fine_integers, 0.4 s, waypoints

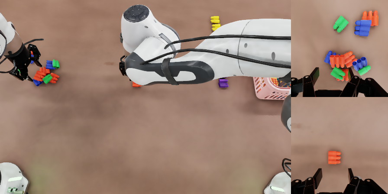R 414 41 81, -3 2 -100, 7 -100 -2, 62. L 429 474 72, -4 -3 -100, 95 -32 -3, 69. Camera -2 0 892, 38 1 -93, 3 -100 0
41444,4061,8139,-31216,-1055,458,6190,42919,47399,7221,-25536,-18259,710,6874

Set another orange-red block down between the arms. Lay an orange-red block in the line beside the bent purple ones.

42531,4746,6186,-31395,-555,48,6188,43491,48422,7300,-25521,-18252,66,6881
